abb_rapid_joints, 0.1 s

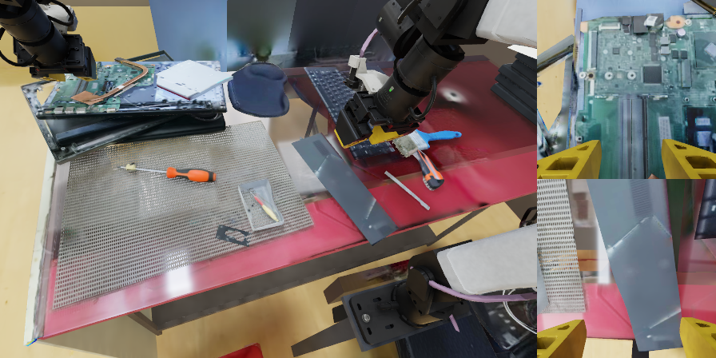R joints 1 80 65 -67 -5 -3, 260 -321 143, 15 8 -99, 8 -99 -7, 60. L joints -19 133 122 -52 -9 -16, 537 179 112, 47 -1 -88, -2 -100 -1, 39. Camera -21 -29 463, 55 -25 -79, -26 -96 13
T_ROB_R: MoveAbsJ [1.0,80.0,65.2,-66.8,-4.7,-2.9], vmax, fine, tool0;
T_ROB_R: g_MoveTo 59.8;
T_ROB_L: MoveAbsJ [-19.2,133.5,122.2,-52.0,-8.7,-15.7], vmax, fine, tool0;
T_ROB_L: g_MoveTo 38.9;

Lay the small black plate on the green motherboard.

T_ROB_R: MoveAbsJ [0.7,79.9,66.8,-67.6,-5.6,-3.7], vmax, fine, tool0;
T_ROB_R: g_MoveTo 60.1;
T_ROB_L: MoveAbsJ [-20.1,129.5,119.4,-49.9,-9.2,-16.9], vmax, fine, tool0;
T_ROB_L: g_MoveTo 39.8;
